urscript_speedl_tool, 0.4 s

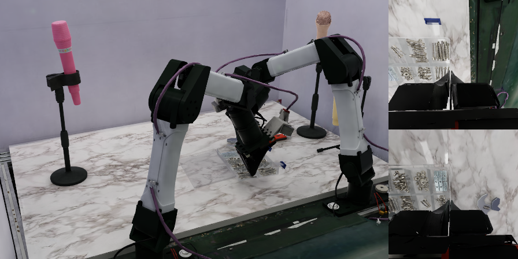R 145 595 1304, -50 85 -17, -27 4 96, 2. L 166 591 1108, 43 90 9, 27 -3 -96, 2. Camera 671, 0 39 92, 100 0 0

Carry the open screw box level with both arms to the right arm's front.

speedl(in_tool([-0.117, 0.023, -0.081, -0.05, 0.01, 0.07]), a=5) # right
rq_move(255) # right
speedl(in_tool([0.116, -0.026, 0.053, -0.03, 0.00, 0.08]), a=5) # left
rq_move(255) # left
